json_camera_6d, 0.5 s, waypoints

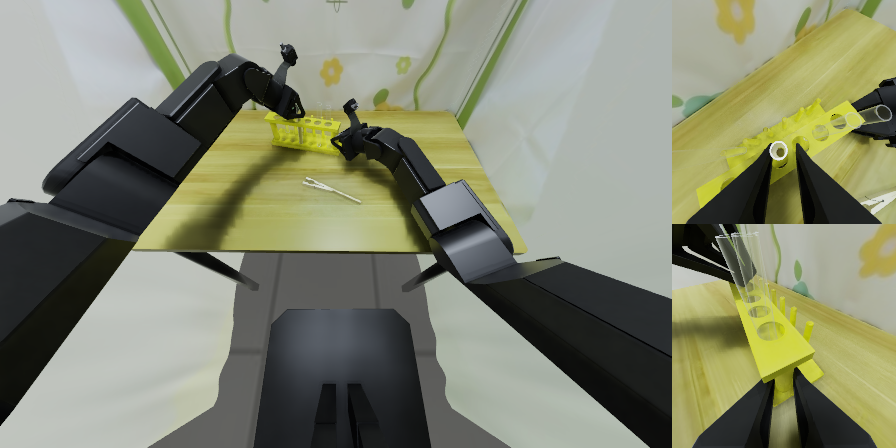R 0 -262 586, -70 -34 63, 66 -65 37, 20. L -108 -322 539, 49 -7 87, 72 60 -36, 26. Base. Camera 426, 1 -49 -87
{"right": {"position": [0.000, -0.262, 0.586], "rotation": [-0.281, -0.673, -0.684, 0.657, -0.654, 0.374], "gripper": 0.020}, "left": {"position": [-0.108, -0.322, 0.539], "rotation": [0.490, -0.800, -0.345, 0.720, 0.595, -0.357], "gripper": 0.026}, "base": [0.000, 0.000, 0.000]}

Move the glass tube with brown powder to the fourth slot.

{"right": {"position": [0.000, -0.262, 0.586], "rotation": [-0.281, -0.673, -0.684, 0.658, -0.654, 0.374], "gripper": 0.015}, "left": {"position": [-0.109, -0.330, 0.534], "rotation": [0.490, -0.796, -0.355, 0.720, 0.600, -0.349], "gripper": 0.022}, "base": [0.000, 0.000, 0.000]}
